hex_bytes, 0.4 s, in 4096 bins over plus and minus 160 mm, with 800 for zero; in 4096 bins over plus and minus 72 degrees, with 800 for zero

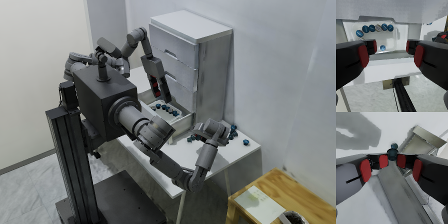R 190 1213 1516, -17 63 75, -85 -48 21, 3. L -35 1091 1760, 26 97 -4, 51 -17 -84, 106. Camera 1316, 0 56 83, 100 0 0

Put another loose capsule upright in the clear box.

86590E6A7684814CA6FFF7B5BBE9106637D07F9002
